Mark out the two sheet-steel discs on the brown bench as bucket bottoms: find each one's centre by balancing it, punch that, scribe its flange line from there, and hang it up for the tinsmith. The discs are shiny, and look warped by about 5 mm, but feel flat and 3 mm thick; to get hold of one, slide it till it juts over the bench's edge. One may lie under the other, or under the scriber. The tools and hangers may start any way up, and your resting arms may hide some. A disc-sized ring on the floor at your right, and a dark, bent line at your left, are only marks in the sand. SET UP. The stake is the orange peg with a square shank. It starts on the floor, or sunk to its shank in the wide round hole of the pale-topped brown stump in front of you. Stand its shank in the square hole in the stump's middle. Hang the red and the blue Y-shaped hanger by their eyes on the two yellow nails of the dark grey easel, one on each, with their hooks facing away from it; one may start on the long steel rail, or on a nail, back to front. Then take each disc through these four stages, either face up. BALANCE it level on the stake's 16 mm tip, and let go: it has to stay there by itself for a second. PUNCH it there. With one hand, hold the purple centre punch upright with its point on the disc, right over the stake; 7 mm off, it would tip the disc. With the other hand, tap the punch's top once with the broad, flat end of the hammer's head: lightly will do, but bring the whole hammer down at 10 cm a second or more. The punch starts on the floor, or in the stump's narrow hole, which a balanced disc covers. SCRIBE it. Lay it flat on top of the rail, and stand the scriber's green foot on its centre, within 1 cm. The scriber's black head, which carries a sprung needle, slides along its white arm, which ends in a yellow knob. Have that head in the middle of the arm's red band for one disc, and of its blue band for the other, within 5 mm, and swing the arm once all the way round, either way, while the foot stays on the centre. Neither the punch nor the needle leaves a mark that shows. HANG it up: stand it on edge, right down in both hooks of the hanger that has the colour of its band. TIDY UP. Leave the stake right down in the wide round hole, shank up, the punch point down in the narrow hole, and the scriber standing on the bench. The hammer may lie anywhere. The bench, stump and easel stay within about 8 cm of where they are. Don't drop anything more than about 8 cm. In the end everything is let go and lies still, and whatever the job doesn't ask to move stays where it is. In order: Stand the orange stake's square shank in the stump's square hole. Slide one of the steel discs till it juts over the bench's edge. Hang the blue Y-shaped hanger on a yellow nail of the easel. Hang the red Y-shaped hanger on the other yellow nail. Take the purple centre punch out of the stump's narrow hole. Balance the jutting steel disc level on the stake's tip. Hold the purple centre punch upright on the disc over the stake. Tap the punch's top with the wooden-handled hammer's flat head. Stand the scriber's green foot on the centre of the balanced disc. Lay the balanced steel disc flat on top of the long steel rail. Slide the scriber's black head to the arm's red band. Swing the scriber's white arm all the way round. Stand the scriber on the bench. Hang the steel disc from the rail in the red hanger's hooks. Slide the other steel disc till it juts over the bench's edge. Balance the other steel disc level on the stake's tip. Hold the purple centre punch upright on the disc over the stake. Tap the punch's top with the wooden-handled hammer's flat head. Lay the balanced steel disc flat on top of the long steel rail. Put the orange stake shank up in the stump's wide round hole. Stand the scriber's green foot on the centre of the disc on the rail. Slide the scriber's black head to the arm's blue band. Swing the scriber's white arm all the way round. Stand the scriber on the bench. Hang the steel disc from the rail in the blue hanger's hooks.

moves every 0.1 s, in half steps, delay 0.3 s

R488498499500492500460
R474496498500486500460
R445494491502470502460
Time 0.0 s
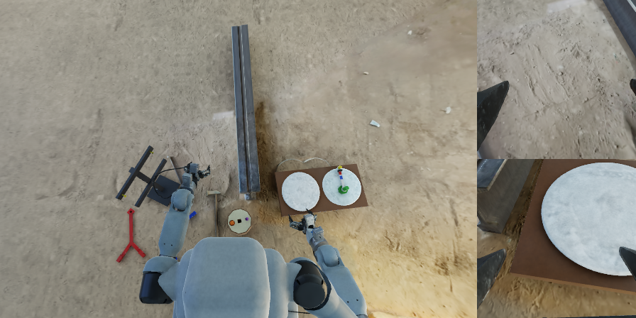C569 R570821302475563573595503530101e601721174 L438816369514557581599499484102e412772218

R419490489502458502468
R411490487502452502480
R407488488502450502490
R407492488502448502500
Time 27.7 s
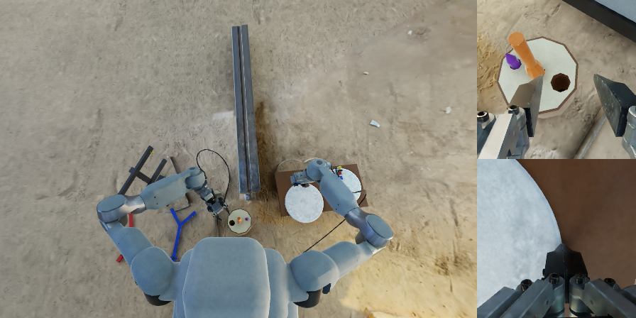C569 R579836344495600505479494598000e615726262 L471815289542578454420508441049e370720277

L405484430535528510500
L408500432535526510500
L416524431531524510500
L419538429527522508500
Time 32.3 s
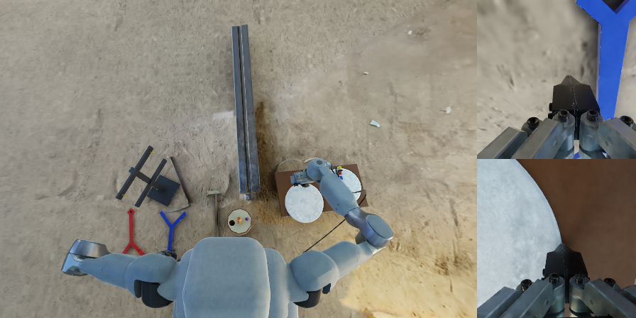C569 R579836344495600505479494598000e615726262 L398874253506596528401502513000e355719243

L473460484500488500540
L464464474500482500540
L464472470498484500540
L470478470498486500523
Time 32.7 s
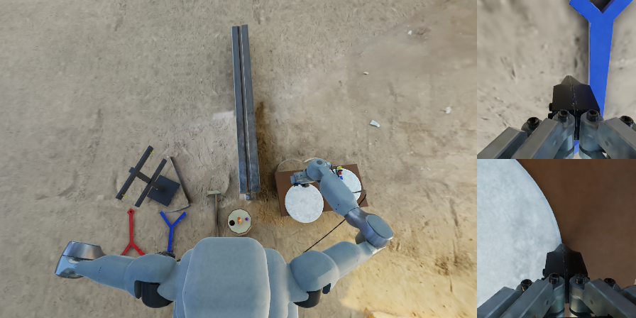C569 R579836344495600505479494598000e615726262 L395867252504596529400502509007e353714241

L481486483500490500511
L487492485498494498500
L496496492
L496498496
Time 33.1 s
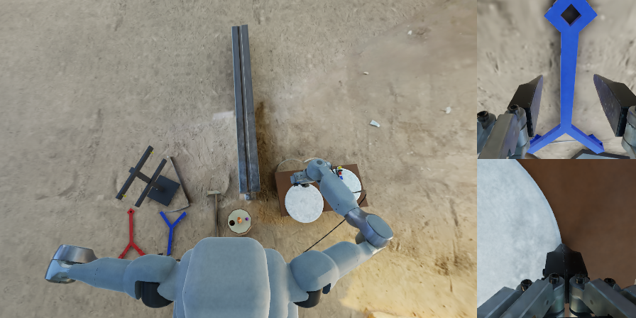C569 R579836344495600505479494598000e615726262 L390863248501596529400502499047e352708239

hold
hold
hold
L500504500500502502483
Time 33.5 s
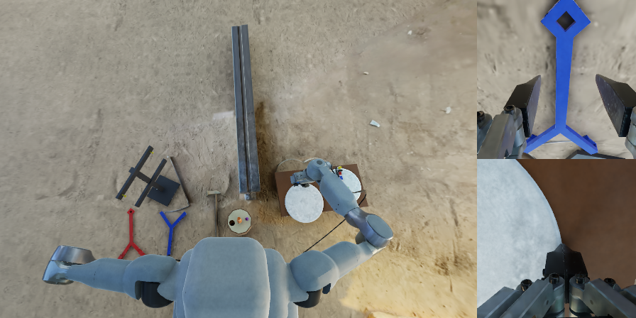C569 R579836344495600505479494598000e615726262 L389862246502596528400503497050e351707238

L500510502500502502483
L504522504500504500488
L502532506500506500500
L500538508
L499540510
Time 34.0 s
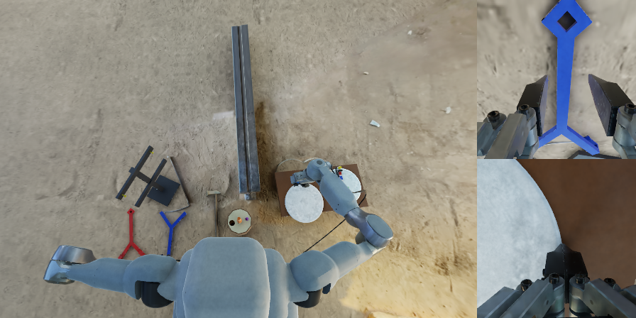C569 R579836344495600505479494598000e615726262 L389864247502596528400502499034e352709239

L497536512
L497530514
L497520510
L498514506
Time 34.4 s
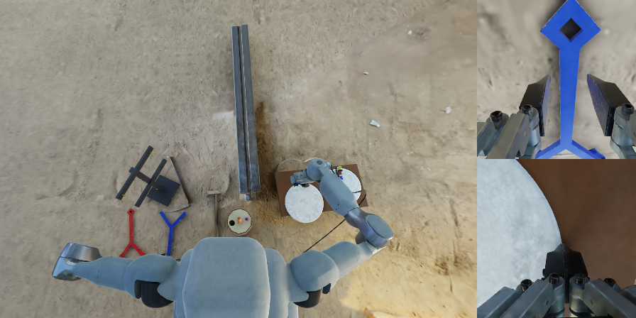C569 R579836344495600505479494598000e615726262 L390870247502596528400502500034e353714240

L498508504500502502466
L500504506500502500466
L498500506500500500478
L498500506500500500484
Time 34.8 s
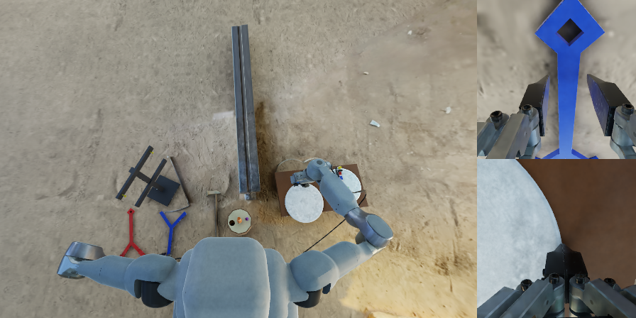C569 R579836344495600505479494598000e615726262 L389874248502596528400502501023e354717241

L500500506500500500484
L498500506500500500484
L500500506
L500500506
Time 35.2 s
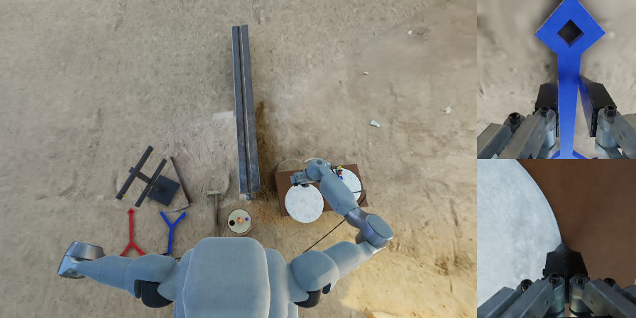C569 R579836344495600505479494598000e615726262 L389874248502596527400502501018e355718241

L500500504
L498500504
L498500504
L500500504
L500500504
L498500504
L498488502
L500474500
L508448498498496502490
L516428495496492502490
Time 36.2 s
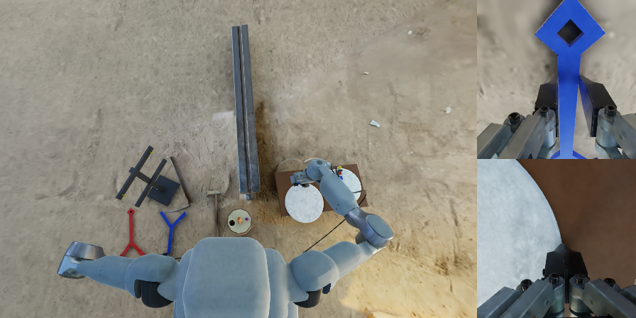C569 R579836344495600505479494598000e615726262 L389874248502596527400502501018e354717241

L549428513486478503490
L572438530478466507490
L602440560478462505490
L604442560476462507490
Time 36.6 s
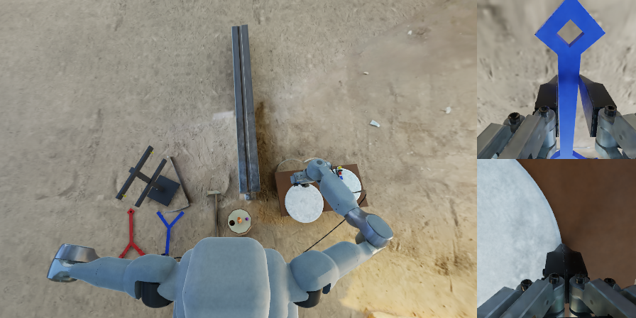C569 R579836344495600505479494598000e615726262 L389862246495598520400497493018e352710240

L600442564476462507490
L598442566478462503490
L588438567480460501490e525544543
L584436567480458501490e527540544
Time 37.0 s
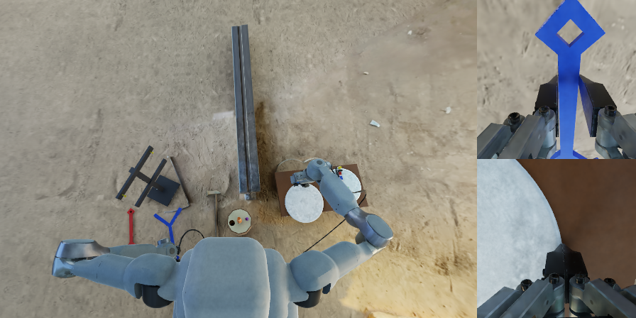C569 R579836344495600505479494598000e615726262 L407851254484599497407485466018e354713245

L582432567482458497490
L579432571484458493490
L570428570483456491490
L571424572483456489490
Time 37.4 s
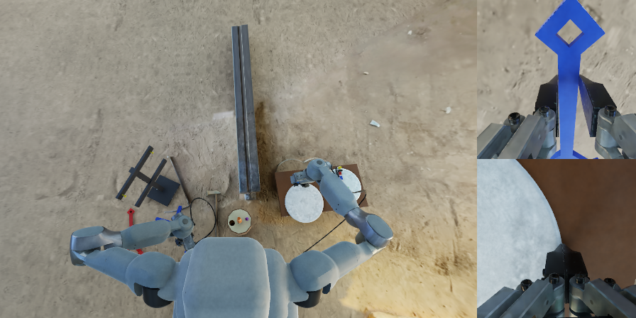C569 R579836344495600505479494598000e615726262 L422840262487597478420476446018e358720253

L570422570485454487490e506482536
L570422570487454485490e504476532
L564420568487454485490
L566420566485454485490
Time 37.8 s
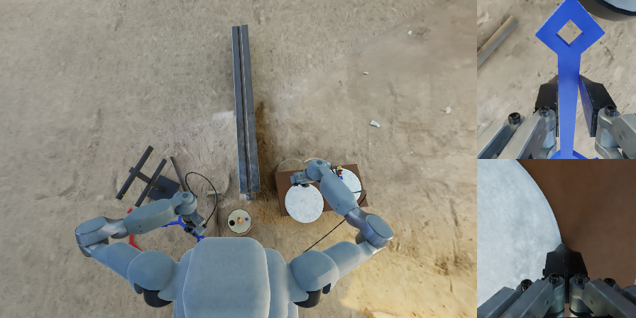C569 R579836344495600505479494598000e615726262 L438825272504592461438472426018e361722260

L564424566485454485490
L560426564485454483490e499482514
L548434561485454483490e492476504
L530444560485456485490
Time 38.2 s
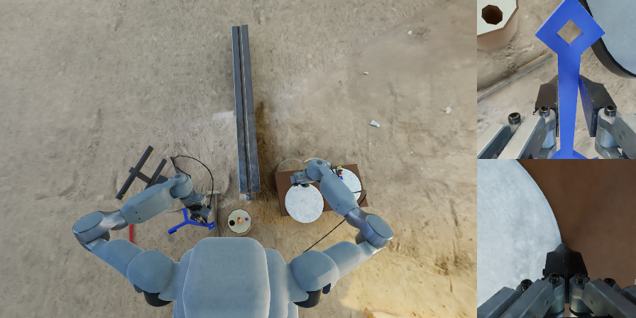C569 R579836344495600505479494598000e615726262 L452808283528585456462468413018e362719264

R500490502 L517454555483456483490
R498478506 L511460553483456481490
R487452513500502504500 L495472550481454479490
R477432521503502510500 L487478549483456479490e480480463
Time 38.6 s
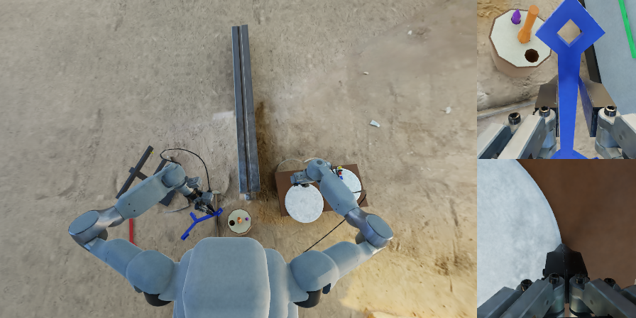C569 R579836343495600505479494598000e616725262 L464793296556572460488459410018e360716263

R447428517506506526540 L473486548483456479490e480478461
R420434505504510540540 L469490544483458479490
R410440496505510546538 L467494544481456477490
R407442494505510546519 L469492546481456477490
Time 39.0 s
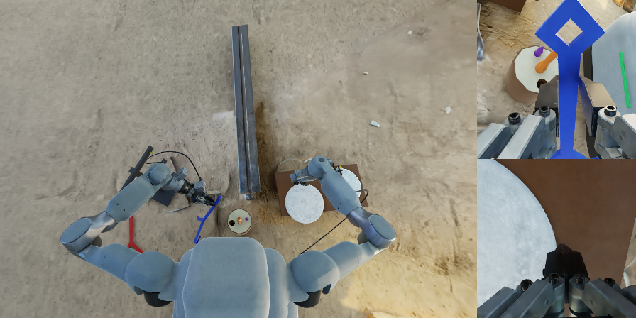C569 R574826344486599504482493598006e617723261 L463786306578557473508448415018e357714256

R409442492505510546507 L467492544481458479490
R407442490505510546500 L467492544483458479490
R409444490503512546500 L469492542483456477490
R407444490503512548500e502518466 L468494540481458477490
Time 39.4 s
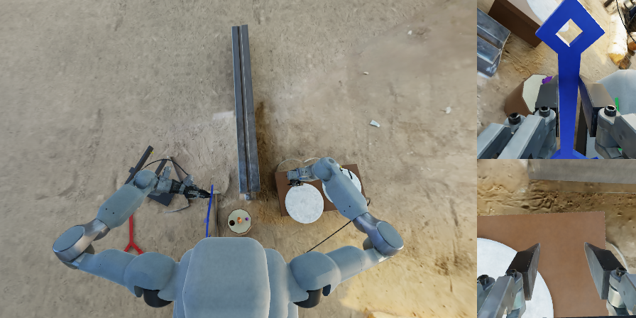C569 R554814342454588508493487599044e620722255 L458782316592539493522434428018e354712249

R409444490503512546500e498524466 L470494538481458477490
R407446488503512546500 L471492542483458477490
R405444488503510548500 L470492538481460477490
R405446486503510548500 L474490536481460477490
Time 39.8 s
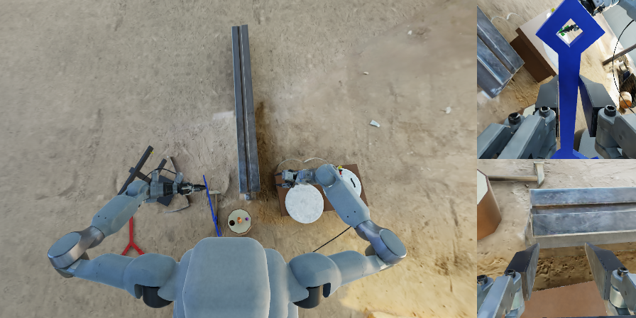C569 R535803339428568514506486599044e621724248 L452779326595523519530421446017e353710243

R407446488503512546500 L474488536483460477490
R405444486503512548500 L478488535483460477490
R405442486503510548500 L478490535480460475490
R407444486501510548500 L480488533480460475490
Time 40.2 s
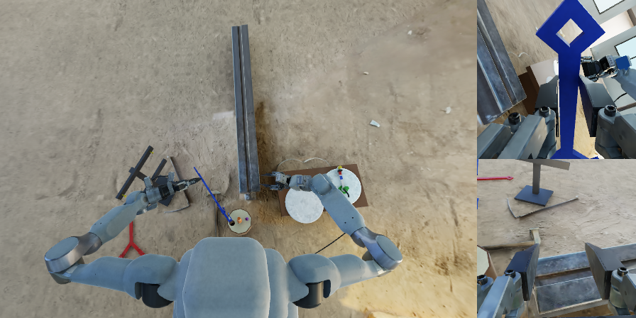C569 R516792336411540522519488598044e618730244 L446776336588511546529411466018e352708239

R409444490501512546500e454572477 L480488531483460477490
R409448490501512544500e444578475 L482488531483462477490
R420458499502508532500 L488490525485470479490
R430470508501506520500 L491488521489476483490
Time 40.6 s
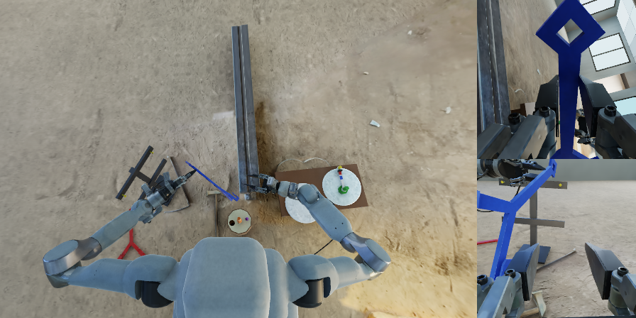C569 R497781333405508529529495596044e612740240 L440773346571504570520403485018e351707237

R449480517503504510500 L497490514493484488490
R459490519 L500494508496490492490
R477494519 L502498504498496496490
R485494515 L504500500
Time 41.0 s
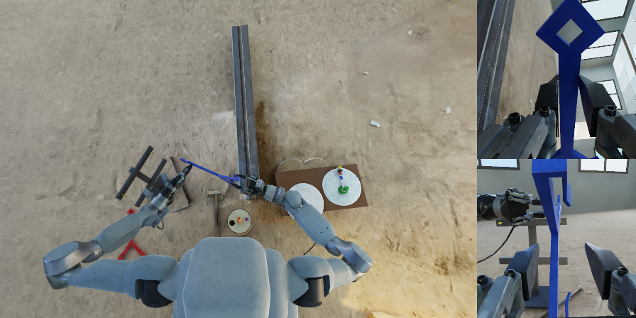C569 R482775333406492532533500595044e604751239 L436771351557503582510401496018e351707237

R495496510 L504500498
R498496508
R502498508
R502498508
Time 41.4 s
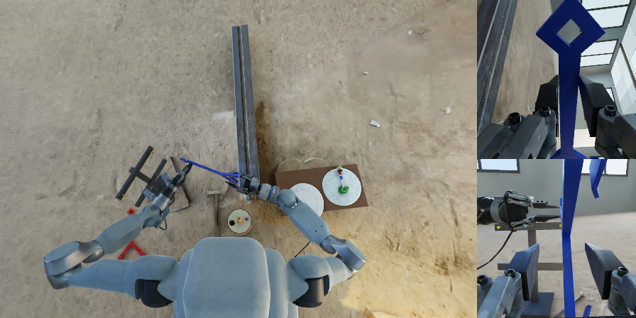C569 R478774334406491533533500595044e601753241 L436770352555503583509400497018e351708237

R502498506
R500498504
hold
hold
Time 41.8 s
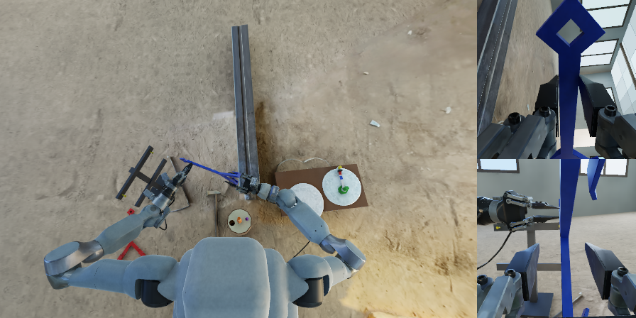C569 R478774335406491533533500594044e601754241 L436771352555503583509400497018e351708237

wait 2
R496500502
R492498504
R483496509
R475496512
R469496512
R469496510
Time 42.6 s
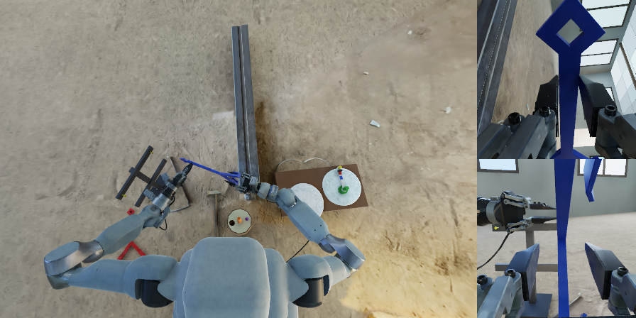C569 R477774336406492533533499594044e600754242 L437770352555503583508400498018e351708237

R472496508
R478498507
R486500505
R490500503
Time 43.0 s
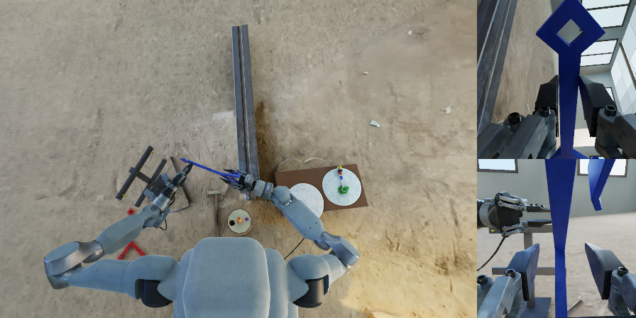C569 R471773339406491533533499594044e596757245 L437770352555503583508400498018e351708237

R494500500500498500460
R498500498500498500460
R500502498498498500466
R498502496498500500485
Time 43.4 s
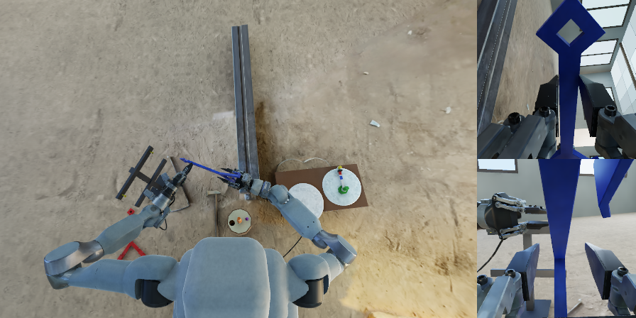C569 R469773340406491533533499594034e595758246 L437770352555503583508400498018e351708237

R500500498500500500492
R500500500500500500492
R500502500500500500492
hold
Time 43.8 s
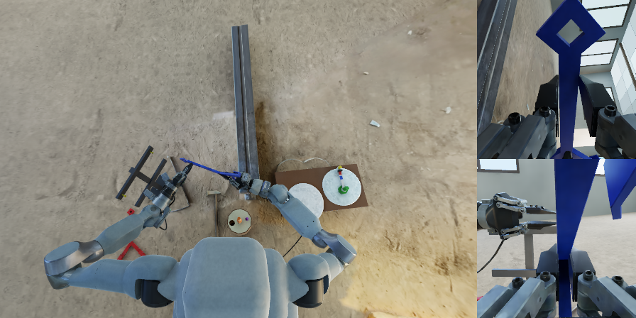C569 R469773340406491533533500594009e594758246 L437770352555503583508400497018e351708237

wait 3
L500500500500500500538
L500500500500500500538
L500500500500500500533
L500500500500500500514
hold
hold
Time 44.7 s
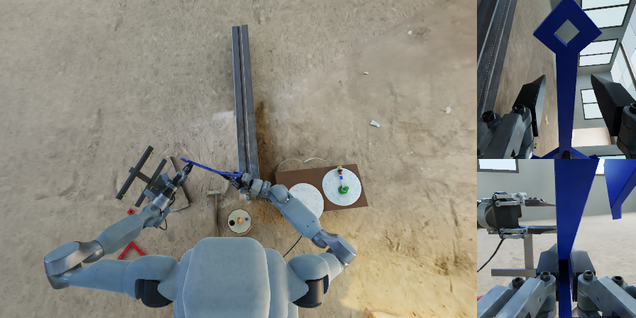C569 R469773340406492533533500594009e594758246 L437770352555503583508400497052e351708237

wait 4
L494500492
L489500487
L480502471
L473502460
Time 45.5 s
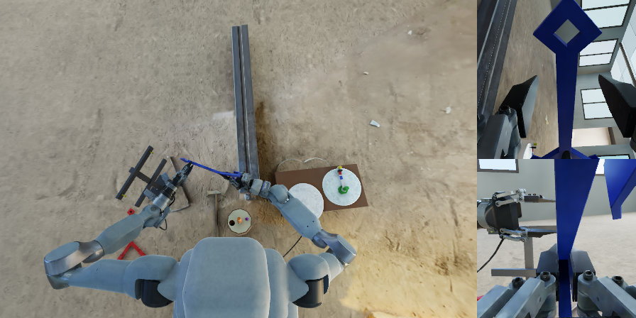C569 R469773340406492533533500594009e594758246 L437770351556502583508400497054e351707236

L473504458
L476506463
R500498500510500497492 L484504475
R500498500520502493492 L489504485
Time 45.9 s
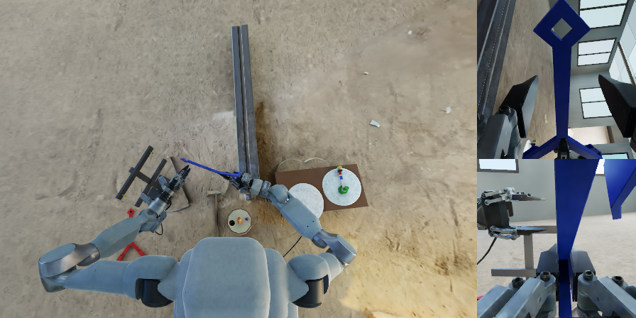C569 R469773340406492533533500594009e594758246 L432769345556502583508400497054e350703235

R502500502539506486492 L494502494
R502498502557506480492 L496504498
R502498500563506478492 L496502500
R502500502563506478492 L496502500
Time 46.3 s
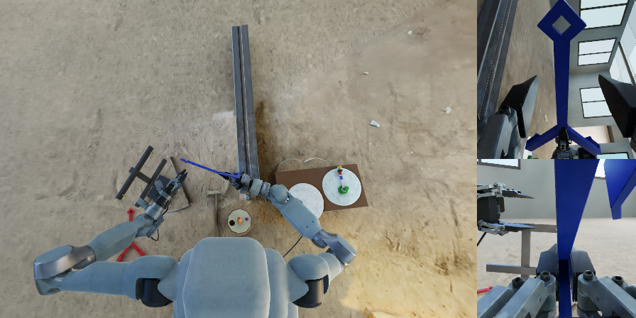C569 R468773340406492533534482592009e594758246 L430770341556502583508400497054e350699234

R502498504559506480492e485514485 L498502500
R502496504557506482492e483516481 L498502500
R506498506555508483492 L498502500
R506500504555508483492
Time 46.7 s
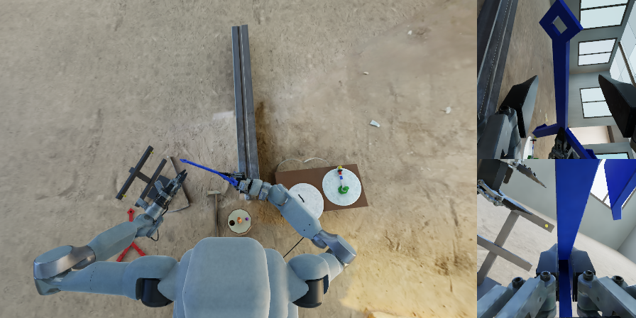C569 R468773339406493532530442576009e594758246 L430770341556502583508400497054e350699234

R504498502553506483492
R502496502553506483492e506494506
R502494504553506483492e515486515
R500498500555504481492
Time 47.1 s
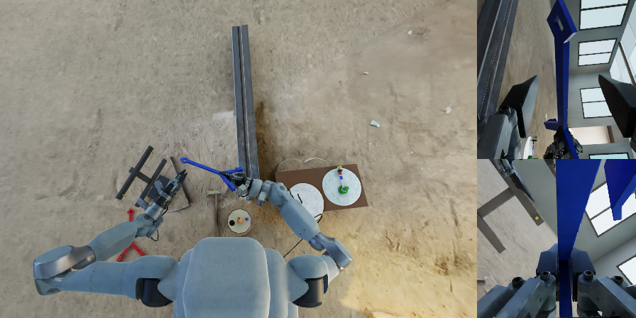C569 R468773339406493533521410539009e591761243 L430770341556502583508400497054e350699234

R500496500557504480492
R502496502557506480492
R502496502563506480492e517484517
R502496500567506478492e519482519
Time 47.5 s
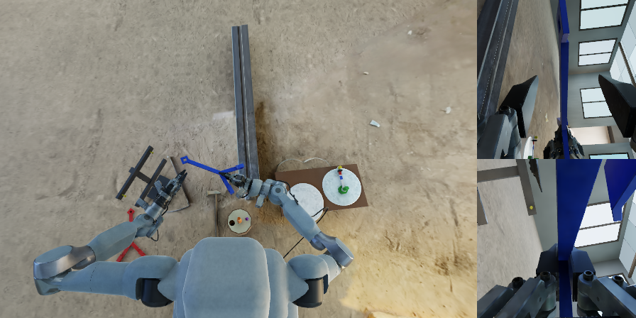C569 R468773339406493534507400499009e592760244 L430770341556502583508400497054e350699234

R502500500570506474492
R502500500574506473492
R500496500576506473492
R500496500578506473492
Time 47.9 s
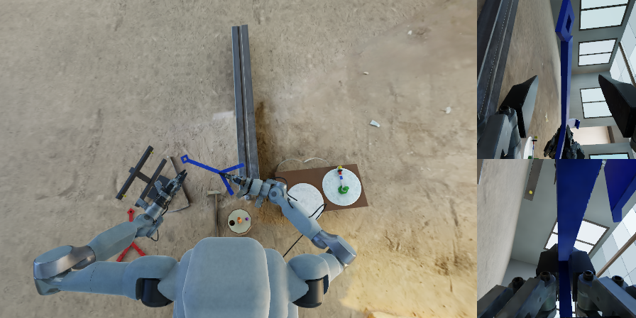C569 R469773340406492535492410458009e594758246 L430770341556502583508400497054e350699234

R500496498578506473492
R502498500576506473492
R502500502563506478492
R502498502549506483492
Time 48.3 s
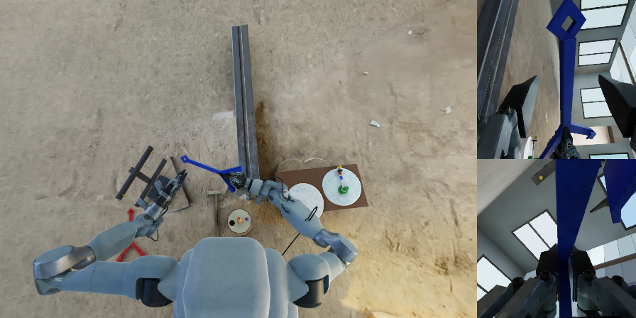C569 R468773339406491534474450417009e596756247 L430770341556502583508400497054e350699234

R502500502531504488492
R502498500520502493492
R502498500510500497492
R502500502
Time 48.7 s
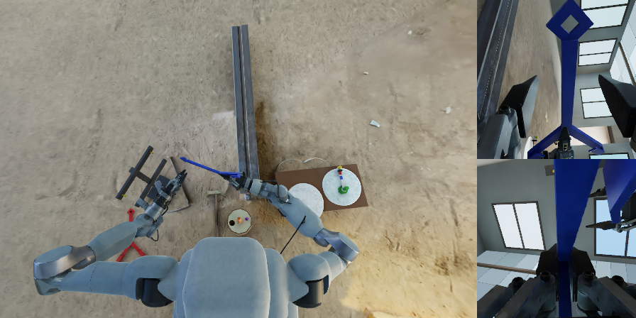C569 R468773339406491534466493406009e597756248 L430770341556502583508400497054e350699234

hold
hold
hold
hold
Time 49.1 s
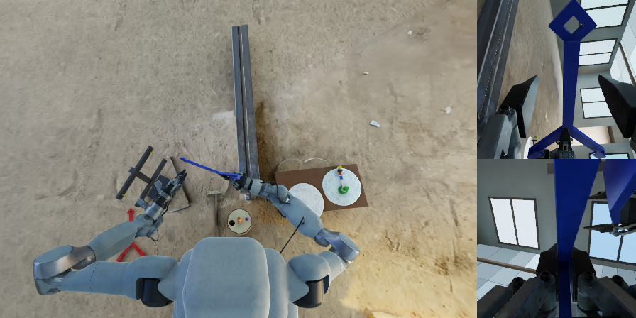C569 R469773339406491534466500406009e597755248 L430770341556502583508400497054e350699234

L504500504500496500500
L511498509500492500500
L529494520500488500500
L540490532502484500500
L538484538504490498500
L530486538
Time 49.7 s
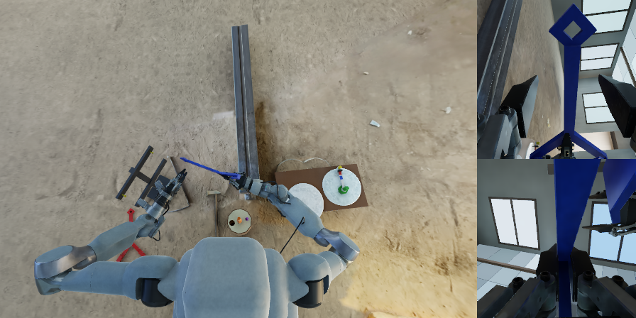C569 R469773339406491534466500406009e597755248 L431771343550504586510401499054e350702234

L518490535
L514492529
L509492519
L507492514
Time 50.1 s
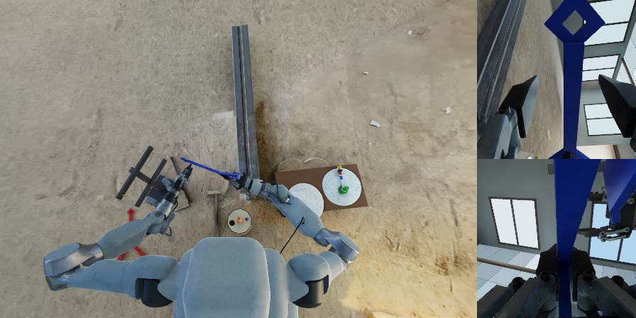C569 R469773339406491534466500406009e597755248 L437770350546503589510400499054e351708236

L504494508502500500460
L502494506502500500460
L502494504500500500460
L502494504500500500475
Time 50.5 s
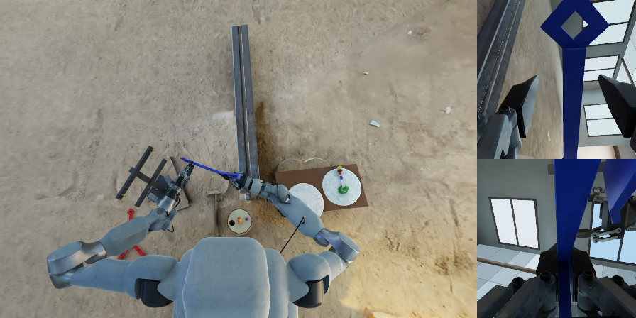C569 R469773339406491534466500406009e597755248 L438770352546503589510400498050e352710237

L500494504500500498483
L500496502502500498483
L500496502502500500483
hold
